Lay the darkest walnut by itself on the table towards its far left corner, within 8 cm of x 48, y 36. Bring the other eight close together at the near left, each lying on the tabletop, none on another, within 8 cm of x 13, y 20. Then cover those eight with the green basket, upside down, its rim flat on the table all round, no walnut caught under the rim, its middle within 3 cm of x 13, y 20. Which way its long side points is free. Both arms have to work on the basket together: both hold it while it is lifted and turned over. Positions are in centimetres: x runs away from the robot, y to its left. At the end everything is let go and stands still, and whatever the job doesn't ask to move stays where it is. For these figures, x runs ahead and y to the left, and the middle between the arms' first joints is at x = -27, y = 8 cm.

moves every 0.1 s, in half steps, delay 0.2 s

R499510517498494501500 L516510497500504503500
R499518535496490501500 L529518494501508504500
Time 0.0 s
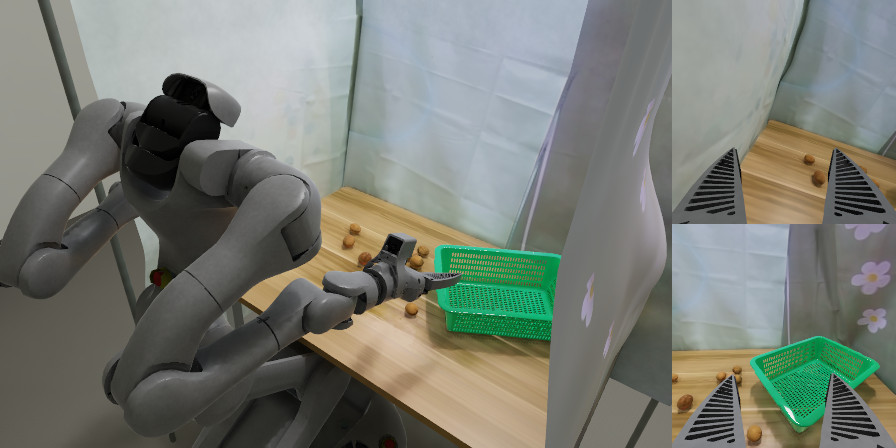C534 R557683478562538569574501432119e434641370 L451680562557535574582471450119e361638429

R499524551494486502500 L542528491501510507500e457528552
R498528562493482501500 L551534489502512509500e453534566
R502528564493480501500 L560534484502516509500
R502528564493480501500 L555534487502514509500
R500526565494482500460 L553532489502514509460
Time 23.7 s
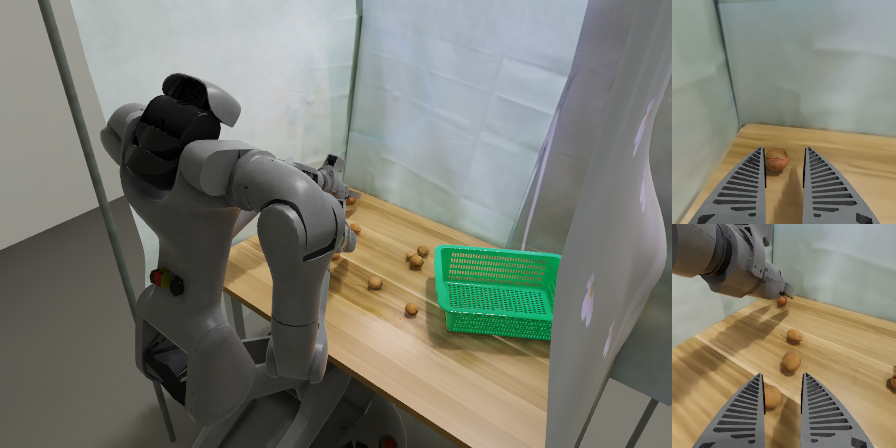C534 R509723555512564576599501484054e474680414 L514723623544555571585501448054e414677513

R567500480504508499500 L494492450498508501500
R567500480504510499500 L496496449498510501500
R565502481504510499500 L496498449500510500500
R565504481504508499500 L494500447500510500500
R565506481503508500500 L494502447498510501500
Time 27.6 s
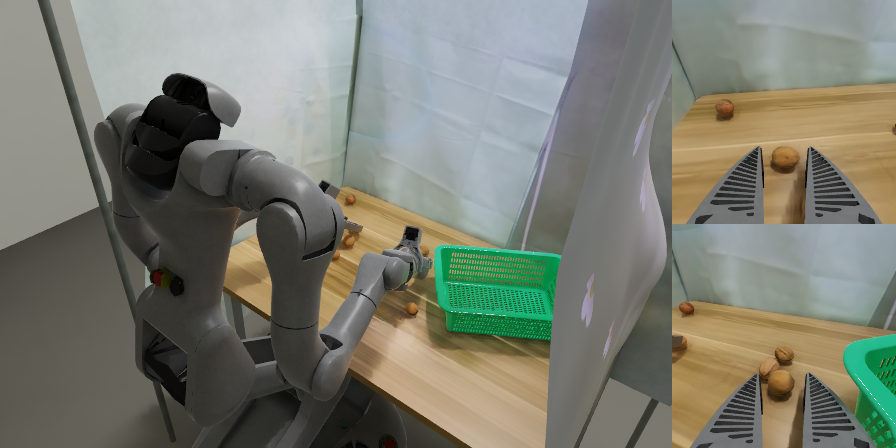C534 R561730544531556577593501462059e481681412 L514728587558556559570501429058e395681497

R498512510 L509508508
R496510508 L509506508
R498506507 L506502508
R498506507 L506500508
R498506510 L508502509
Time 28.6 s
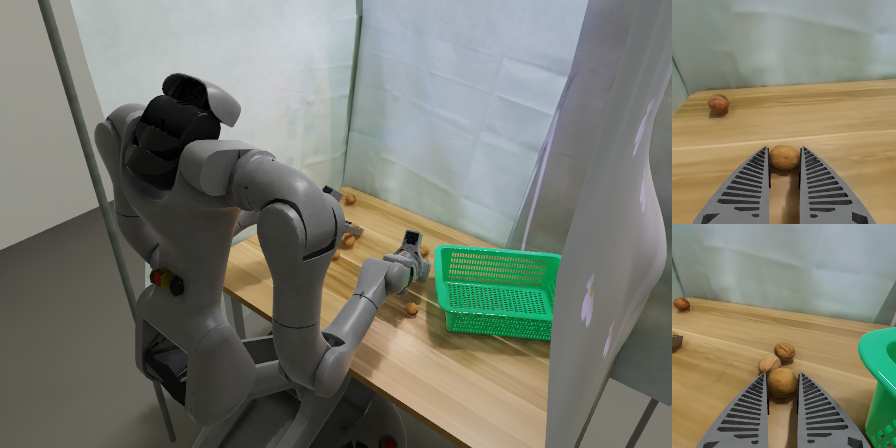C534 R562735546531555577593501463039e482681414 L516732588559556558570501429039e396681499

R496502501500500500484 L502496506502500499483
R496502501500500500484 L503496503502500499483
R496502501 L503496503
hold
hold
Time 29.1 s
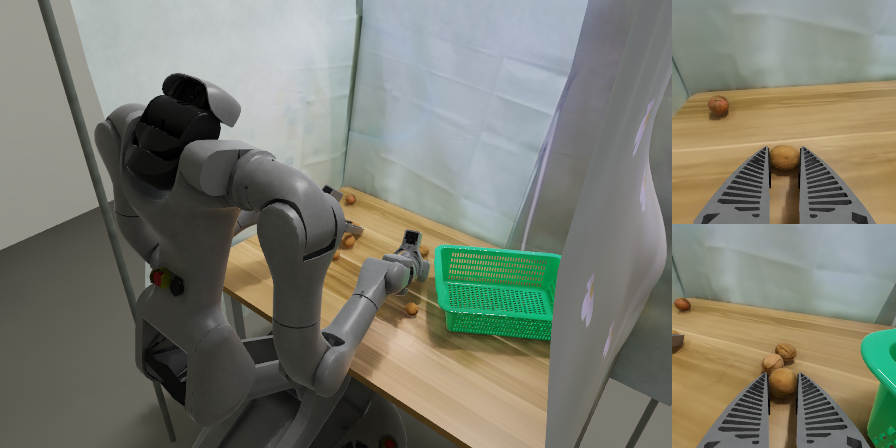C534 R561735547531555578593501463037e482681414 L517732589559555559570501429039e396681499

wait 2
R492484496498496501490 L496486495500498500490
R486466493497494503490 L492472494
R469460492496492501490 L482466481498496501490
R454460492496490501490 L474468475
R443470491496490501490 L468474469498496501490
R441478490494492500490 L462478467498494501490
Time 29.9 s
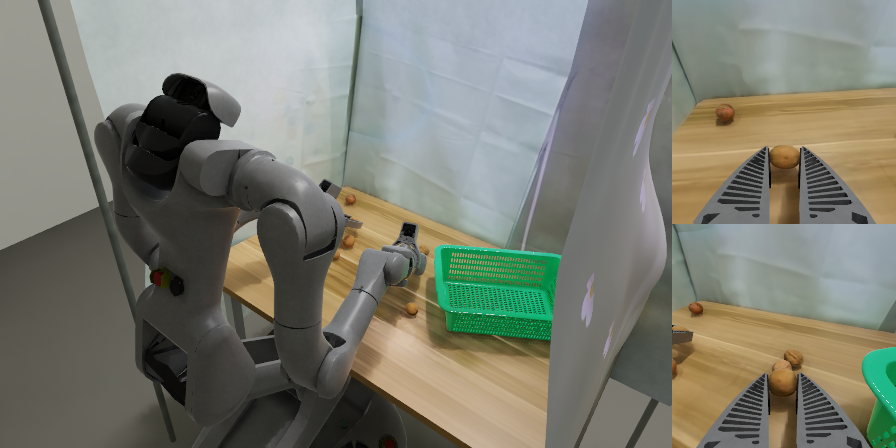C534 R556728546527557578594501467037e483681412 L515725587558555560571501430039e395681497

R437486491494490500490 L460484463
R440488491494490500490 L459490461498496501490
R438494492493492501490 L456496461
R437498493494492502490 L455498459498496501490
R439500496496492501490 L454502461498494501490
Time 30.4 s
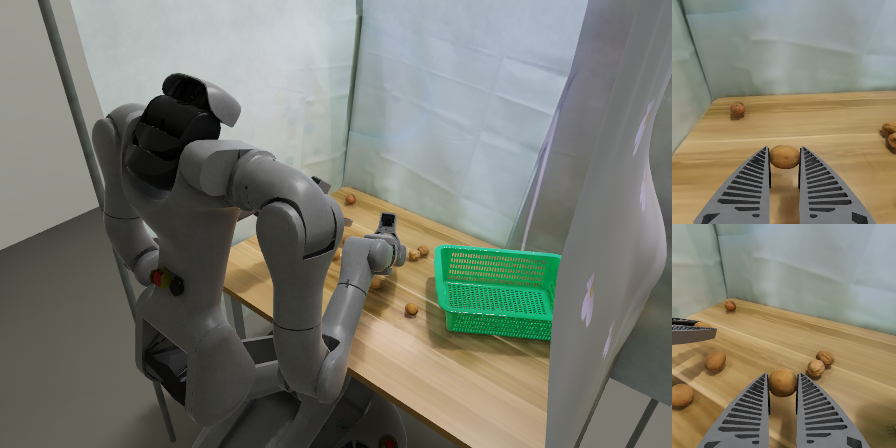C534 R540723545519560578597500476037e481681408 L507719580556555562573501432039e390681488

R439504496494492500490 L454506461
R439508496494490500490 L455506462498496501490
R439510496494490500490 L456510464498496501490
R441516498494492500490 L457516465500496500490
R443520498496492501490 L457522468500494500490
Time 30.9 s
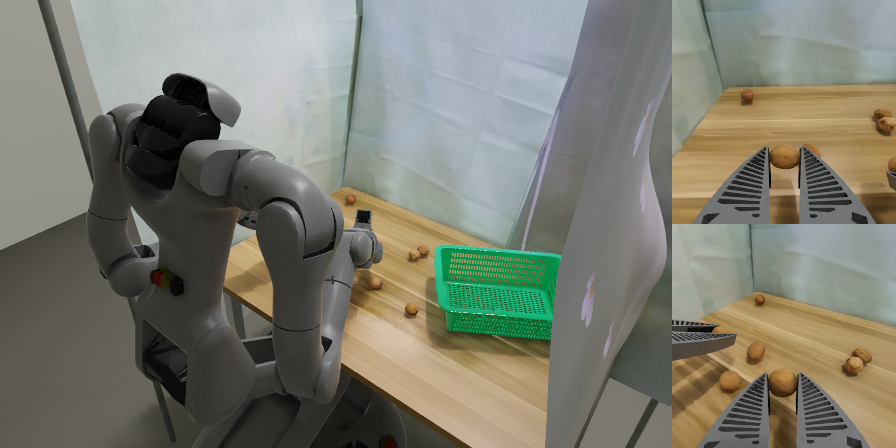C534 R522723545512563577599501484037e478681406 L497719570554555563576501435039e381678478

R469514497 L471516478
R477518501497496500490 L479518484
R473522505496496498490 L482522489
R473520505497496500490 L481528487500498503490
R488510505 L485520492
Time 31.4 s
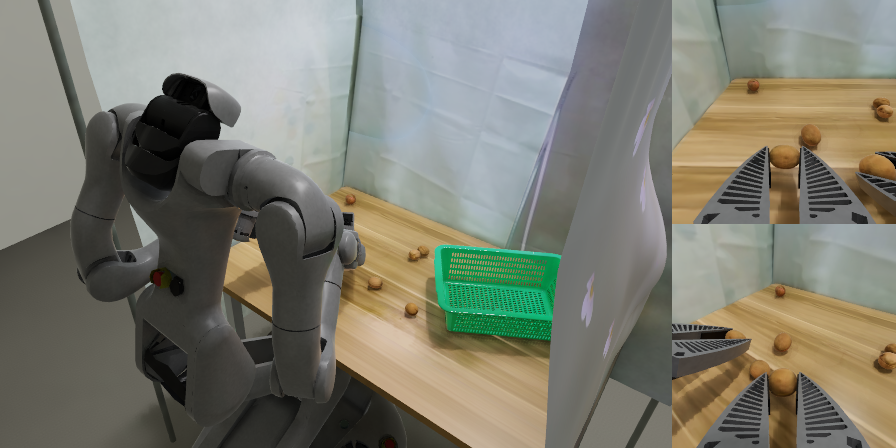C534 R510727546507565575600501490037e477680405 L490723565553555565577500437039e375675471

R494512505499498498490 L492518496
R494516505 L494520500
R500514506 L494518500
R500512506 L494514500
R500510506 L496514501
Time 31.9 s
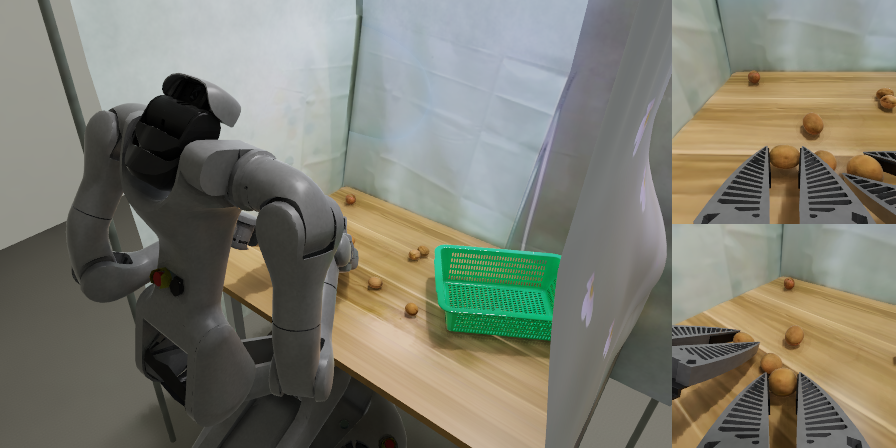C534 R506732547505566575600501492037e476680405 L489728563552555565578501437039e373674469

R500508503 L494512502
R501508502 L494510502
R501510502 L496512501
R503510500 L497512500
R502506499500500500514 L496508501500498500514
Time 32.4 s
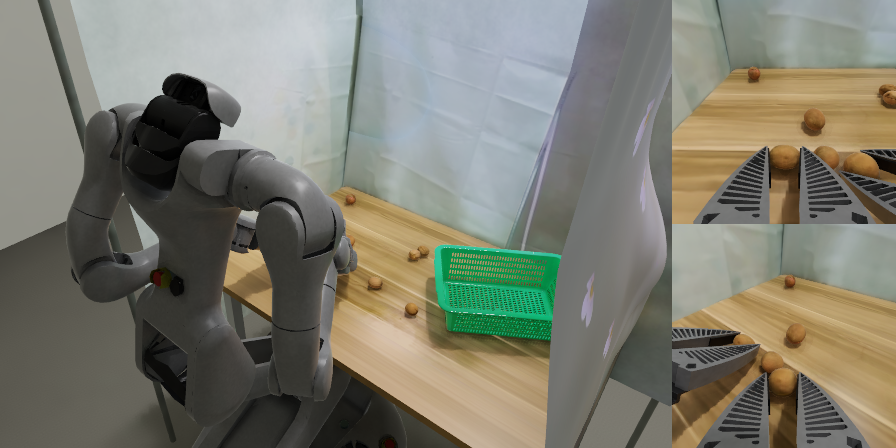C534 R506734548505566575600501492037e475680405 L488730563552556565578501437039e373674469

R502502499500500500512e490498503 L496504501500498500512
R504502499500500500509e491498505 L496504501500498500509
R504500499 L494504500
R507500499 L494502500
R507500499
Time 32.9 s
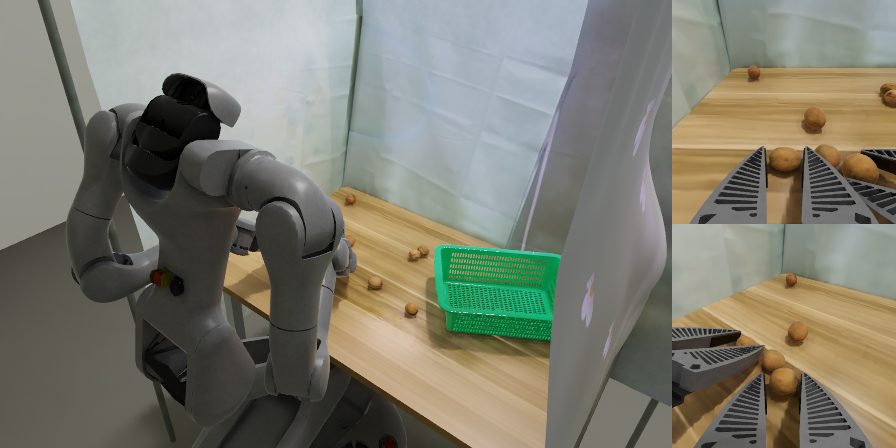C534 R505735548505566575600501493047e474680405 L488731564552555565578501438048e373674469

R504500499
hold
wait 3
R504484492 L497480497
R510468484 L496460493
R521468466497504500500 L512450487500504500500
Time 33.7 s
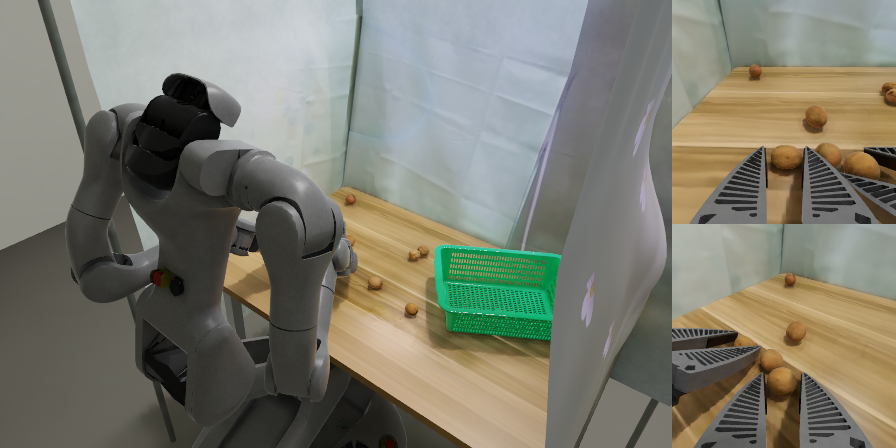C534 R506734548505566575600501493047e474680405 L488731564551555566578501438048e373674469

R531470456497506500500 L525448484498508501500
R534478450500510500513 L546458487500512500511
R534484447500512500513 L562472489500514500511
R533490446498512501507 L570484490500516500507
R537494448498512501500 L573490490502516499500
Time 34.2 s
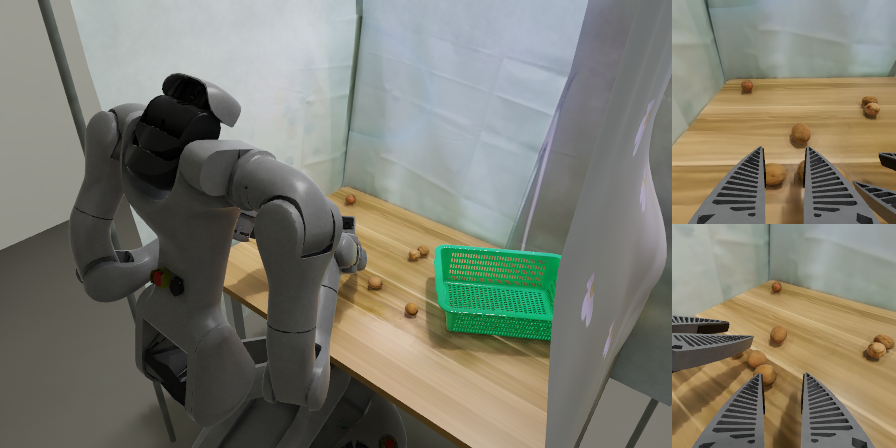C534 R513726539510566575599500487055e474679400 L494720560555556562575501434055e376675471

R536496446498512501500 L573496490500516500500
R534498447498512501500 L573500490500516500500
R533498449498512501500 L576498491500516500500
R532498452501512502500e466484476 L575502489500516500500
R534498450501512502500e463482479 L575502489500516500500
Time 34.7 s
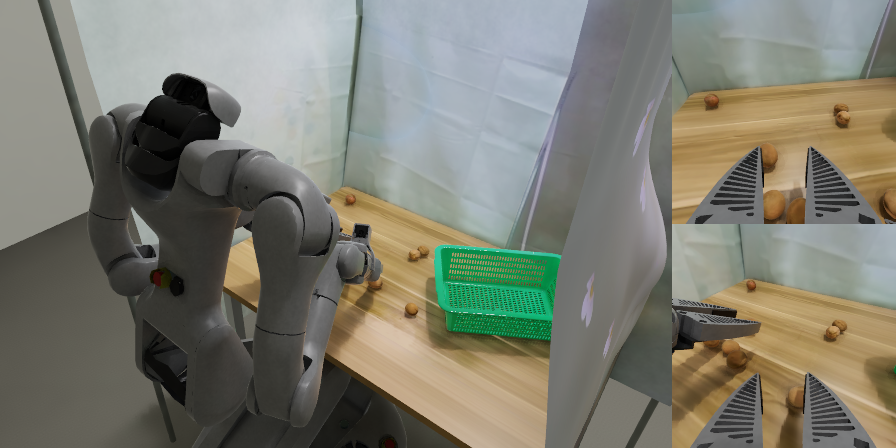C534 R525724525519566572597500475058e469676393 L511718558562555555566501425058e385679482

R534500450498514501500 L573504488500516500500
R535500452500514500500 L575502489500516500500
R540502451500514500500 L575504489498516501500
R537504451500512503500 L575504489498516501500
R535502455501512502500 L575502486499514498500
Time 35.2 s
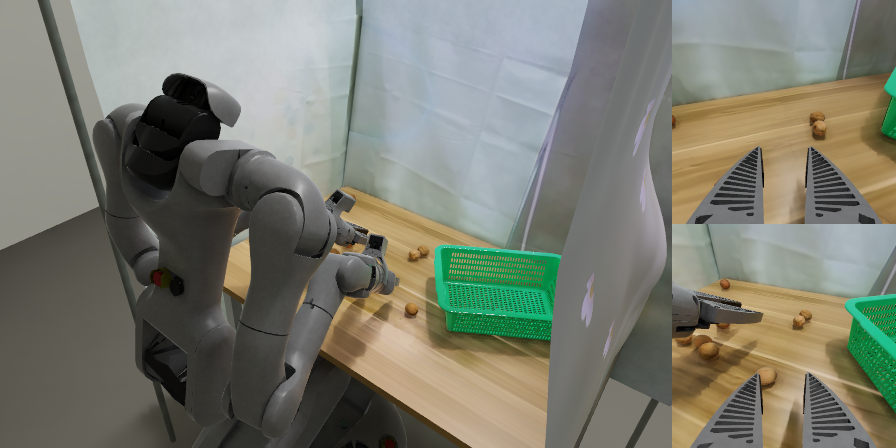C534 R536723512528566570593500464058e462672388 L529719556569555547556501417058e395681492

R516500476501506502500 L548500491499510498500
R513502478501506502500 L543498492499508498500
R521502472501508502500 L548500491499510498500
R519502473501506502500 L548498488499510498500
R508500485 L532496494499506498500
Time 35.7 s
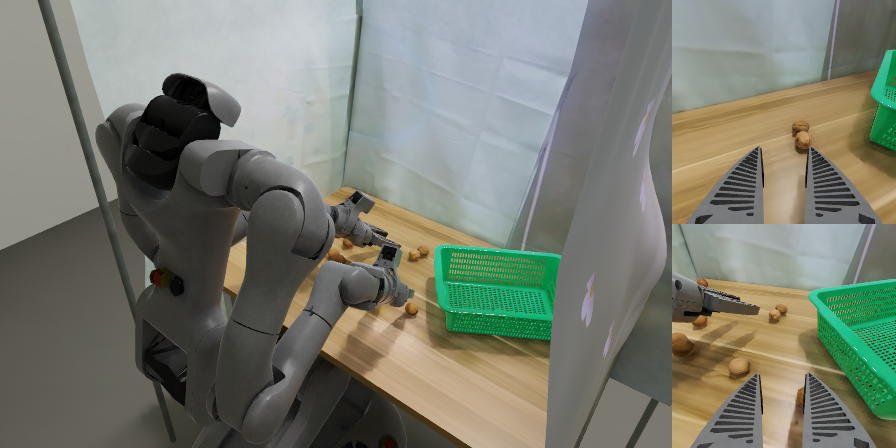C534 R544724502533566567590500455058e458670386 L542720555572556540548501412058e404681501

R507500489501504502500 L528498492499506498500
R508500491 L528500492499506498500
R509500489500504500500 L528498492499506498500
R506500492 L523498491
R505500493 L519498492499504498500
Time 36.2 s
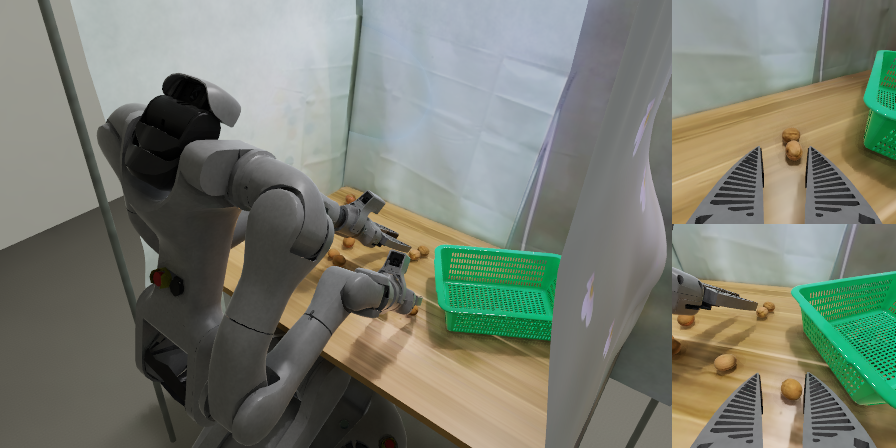C534 R548724497536566566588500452058e456669385 L548721554574556537544501410058e408680505

R503500495501502502500 L518498493499504498500
R502500496 L518498493499506498500
R505498496 L519498492
R503498497500502500500 L516498494
L510498494
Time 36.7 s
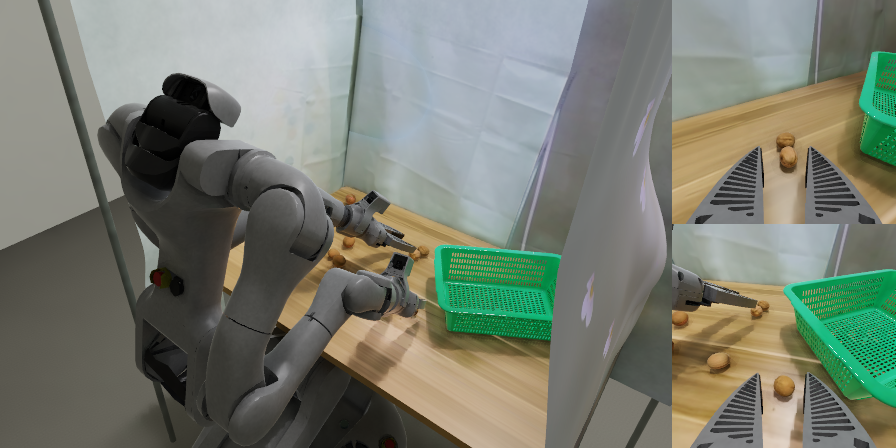C534 R550724495537567565587500450058e456668385 L552721554575556535541501409058e411679506

R496502501 L508498494
R496504501 L506498495
R496502501 L506498495
R496502501 L506498495
R497502500 L506500495
L503500495
hold
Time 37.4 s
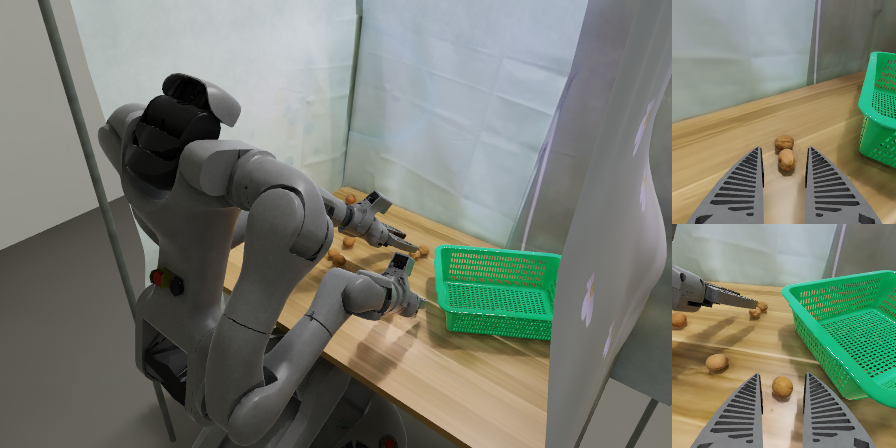C534 R550724495538566565586500450058e455668385 L553721553576556534541501409058e412679507

hold
hold
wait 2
R502518509500500500492 L508518504500500500489
R504534515500500500492 L516532507500500500489
R510530518502500499495 L516534507501500502494
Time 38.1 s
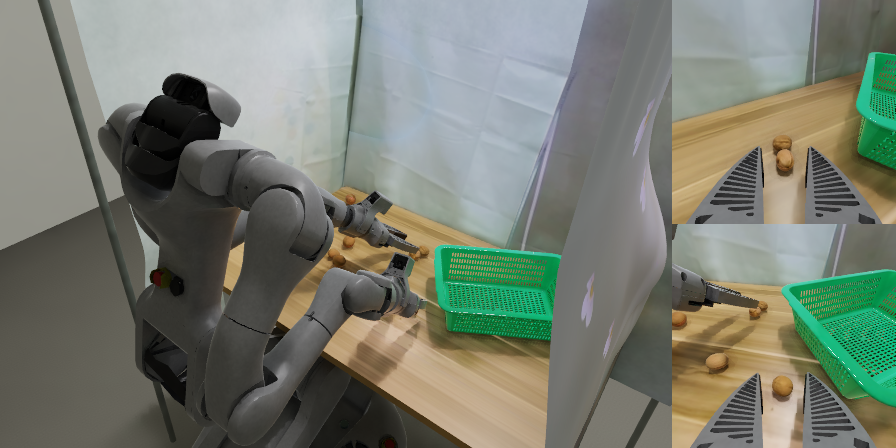C534 R550725495537567564586500450057e455668385 L554721553576556534540501409056e412679507

R510518515 L512524505
R509512513 L509520508
R506512513 L506518510
R506510513 L505514509
R506506510 L505512506
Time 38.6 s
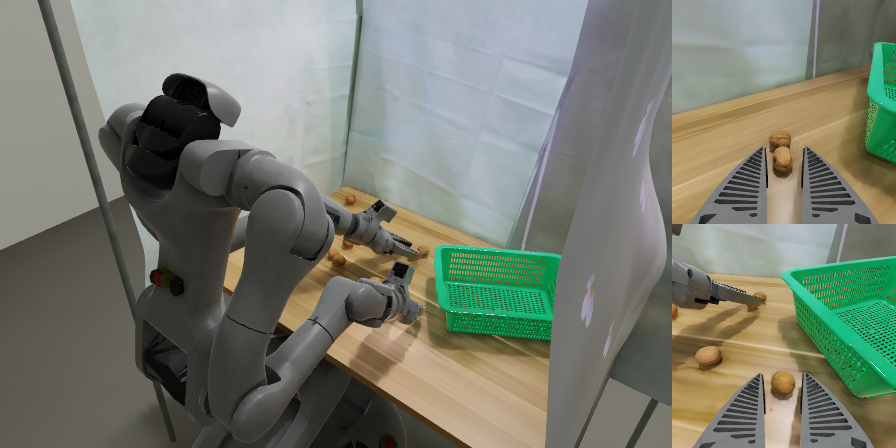C534 R551732497537567564586500449050e456669387 L557728554576556534540501408047e414678508

R506504510 L504510505
R505500509 L502506506
R504500507 L502506506
R505502509 L502508506
R505504509 L502510506
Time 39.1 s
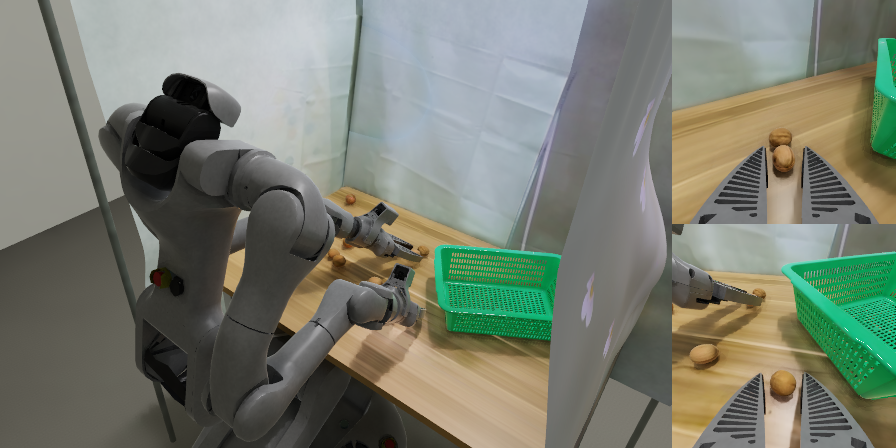C534 R552735498537567564586500449050e456670388 L558730554576556534540501408047e415678509

R502500509503500500471 L501506504500500500469
R501496507503500500471 L500500503500500500469
R502494506503500500488 L500500506500500500488
R502494506502500499489 L500500506501500502489
R504494505502500499489 L498500507503500500489
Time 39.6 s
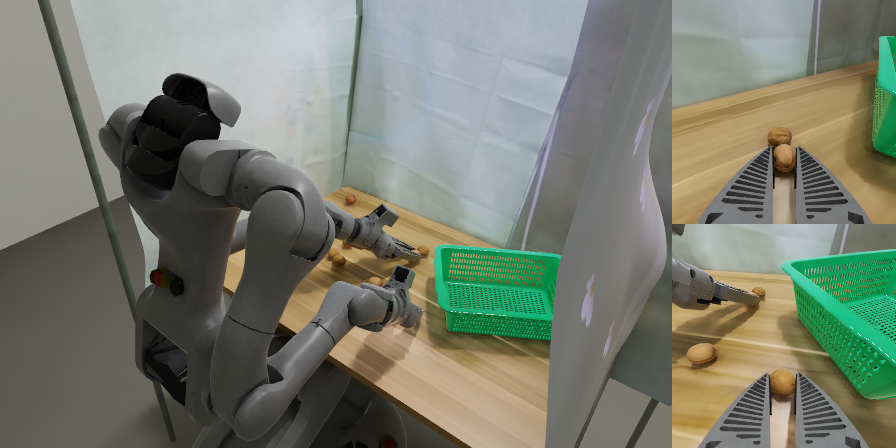C534 R552736499537567564586501449033e457670388 L559732554576556533540500408028e415678509

R503496503 L497502505501498502489
R501498502 L497504503
R501498502 L497504500
L496504501
hold
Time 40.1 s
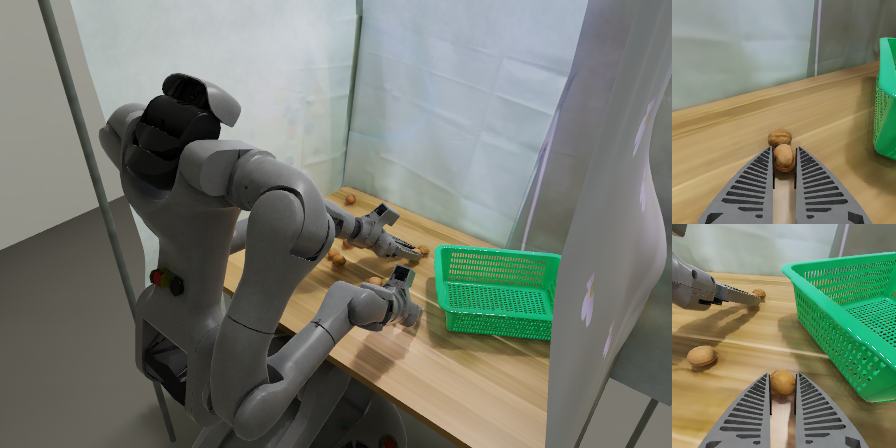C534 R552735499538566565586500449033e457670389 L559731555576555534540501408028e415678509

hold
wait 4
R494486500500496500490 L490482498500498500490
R489470499500494500490 L480466498500494500490
R477466507500492500490 L460462500499490498490
R465468511498490501490 L445466497499490498490
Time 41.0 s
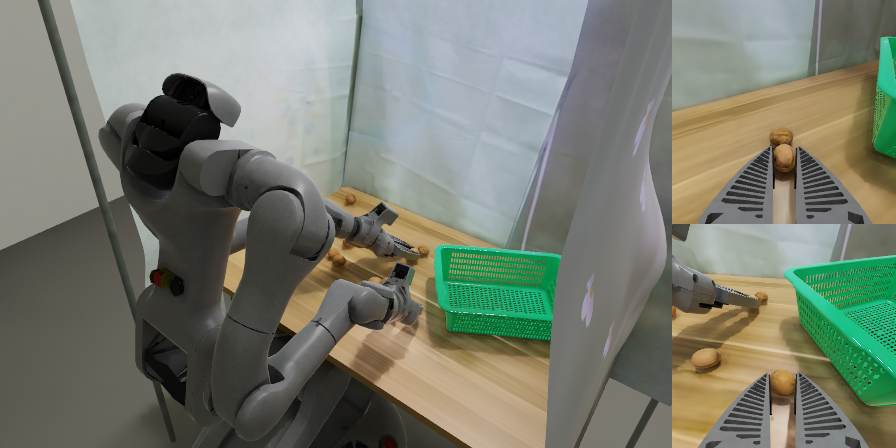C534 R551733500537566566587501451033e457670388 L557729555575556535541501409028e414678508

R456474519498490501490 L434474496500490500490
R457476523499490498490 L431482499500488500490
R457482526499490498490 L429488500500488500490
R458486525499492498490 L428490498498488501490
R460488526500492497490 L426494500498488501490
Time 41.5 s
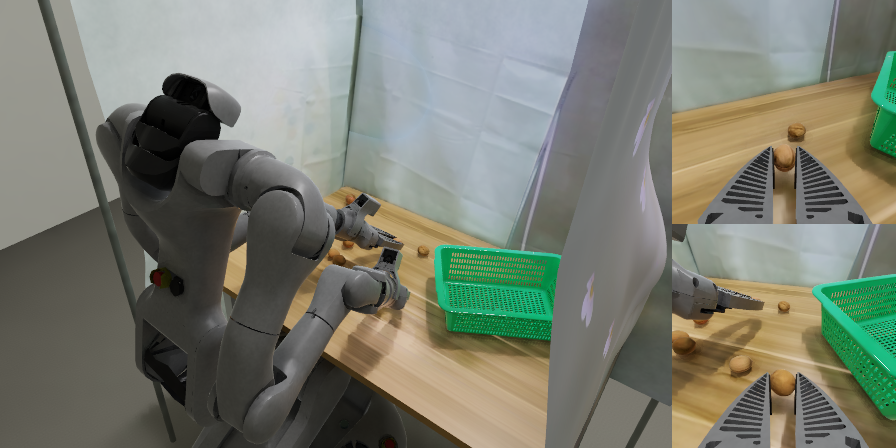C534 R541726505530566568591502458033e459670386 L543721555572555542550501414028e405681499

R458490528500492497490 L428496498500490500490
R459494529499492498490 L426498500500490500490
R459496529499490498490 L428498501500488500490
R461496531499490498490 L428498501500488500490
R459500529499492498490 L428498501500488500490
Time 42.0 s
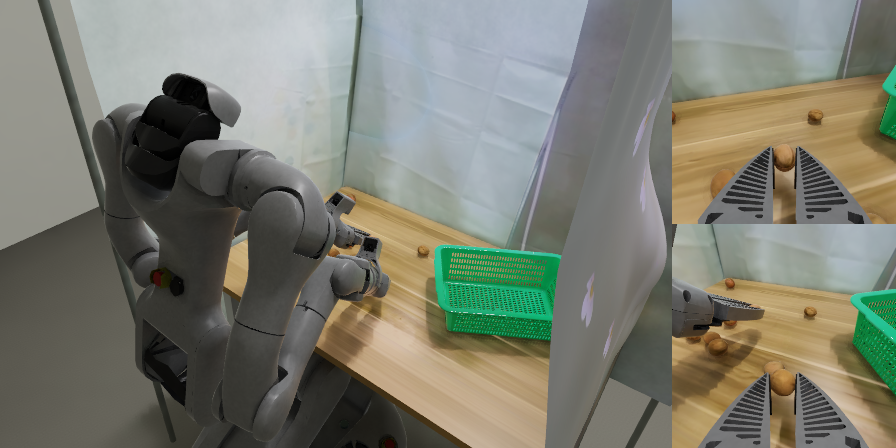C534 R529723513525566571594502466033e459671386 L525719555567555549559501419028e393681489

R461502531500492497490 L429500503500488500490
R461504531499492498490 L430502501500490500490
R462504532499490498490 L429502503500490500490
R462506532500490497490 L429504503502488499490
R462510532500492497490e499504514 L430506501502488499490
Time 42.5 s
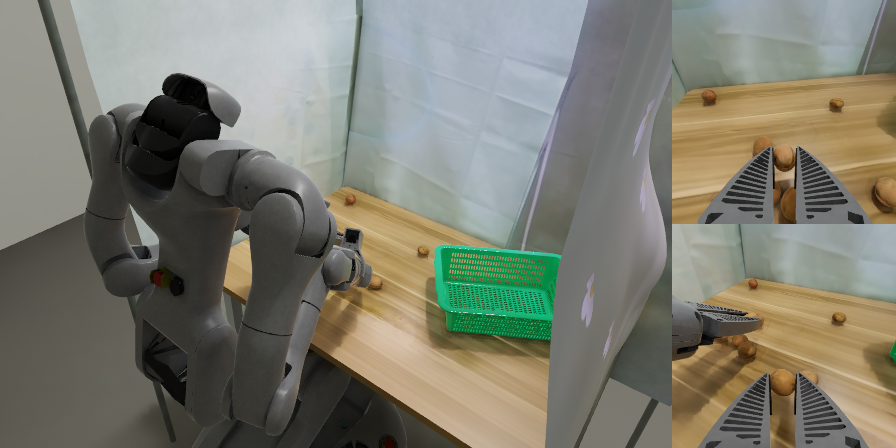C534 R517723521518566572597502474033e461672388 L507719555561556556567501426028e381678479

R462510535500492497490 L430508501500488500490
R461512538502490499490 L430512504500490500490
R466514537502492499490 L433514504499490498490
R480508522 L463508497499494498490
R487510519500496497490 L475512495499496498490
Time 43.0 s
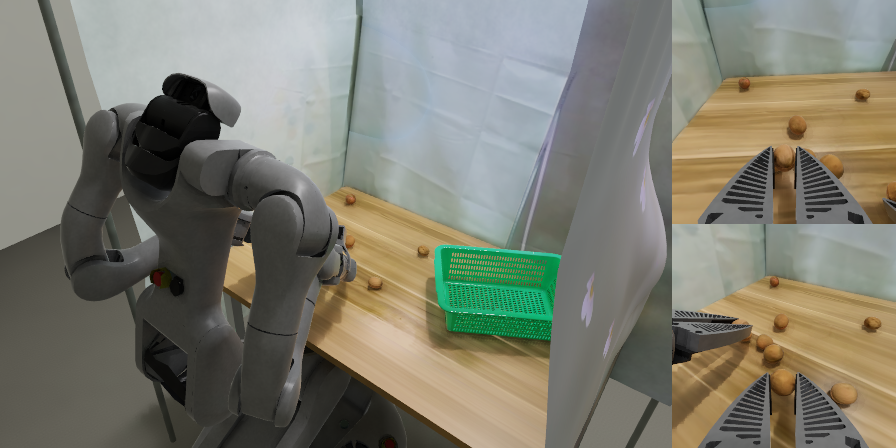C534 R506726530512567574598501482033e462674391 L488722557555556563575502433028e369672469

R484516521500494497490 L469514503500494497490
R484516521502494499490 L466518503499494498490
R490510513 L480514498
R491510511 L492514499
R492512512 L496518501e501498492
